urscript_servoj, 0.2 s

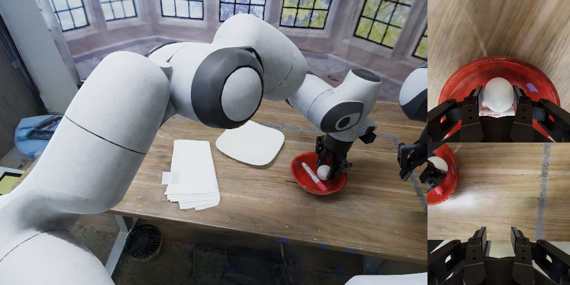R joints -3 -12 -18 -149 -5 137 -62, 399 -400 190, 0 1 -100, 0 -100 -1, 36. L joints -29 50 -19 -83 20 128 -39, 522 -244 48, 0 2 -100, -87 -49 -1, 41. Camera -120 -2 703, 73 13 -67, 17 -99 0
servoj([-0.0499, -0.2163, -0.3162, -2.5949, -0.0922, 2.3863, -1.0800]) # right
rq_move(147) # right
servoj([-0.4978, 0.8702, -0.3402, -1.4441, 0.3525, 2.2407, -0.6749]) # left
rq_move(133) # left

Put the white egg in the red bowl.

rq_move(148) # right
servoj([-0.4916, 0.8795, -0.3450, -1.4427, 0.3470, 2.2603, -0.6624]) # left
rq_move(253) # left
